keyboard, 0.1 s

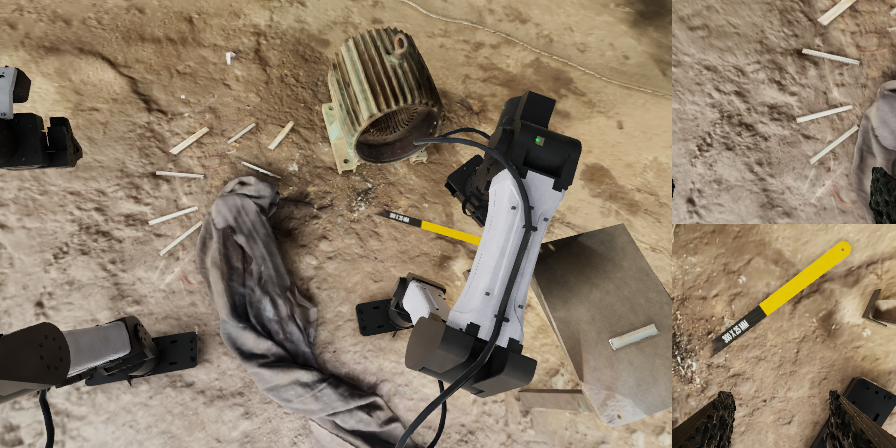R 295 529 304, 19 95 26, 61 9 -79, 48. L -391 458 310, -9 89 45, 99 1 17, 94. Camera 778, 9 90 42, 100 -10 0

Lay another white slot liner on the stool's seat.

R> a10 f4 w9 q1 j1
